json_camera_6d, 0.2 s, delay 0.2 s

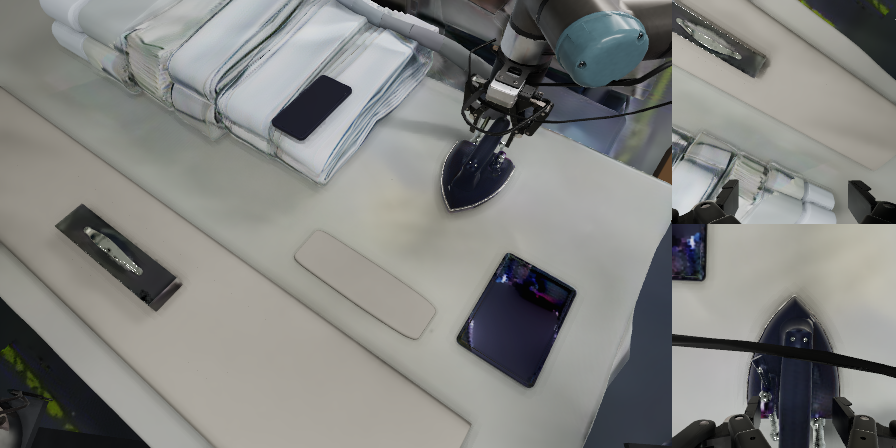R 285 -165 742, 4 51 86, -83 -47 31, 62. L -598 -200 449, 6 3 100, -100 -4 6, 88. Camera 686, -4 -52 -85
{"right": {"position": [0.285, -0.165, 0.742], "rotation": [-0.561, 0.723, -0.404, -0.827, -0.466, 0.314], "gripper": 0.062}, "left": {"position": [-0.598, -0.200, 0.449], "rotation": [-0.039, 0.999, -0.026, -0.997, -0.037, 0.062], "gripper": 0.088}}

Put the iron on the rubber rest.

{"right": {"position": [0.283, -0.167, 0.744], "rotation": [-0.562, 0.721, -0.405, -0.826, -0.466, 0.317], "gripper": 0.062}, "left": {"position": [-0.598, -0.200, 0.449], "rotation": [-0.039, 0.999, -0.026, -0.997, -0.037, 0.062], "gripper": 0.088}}
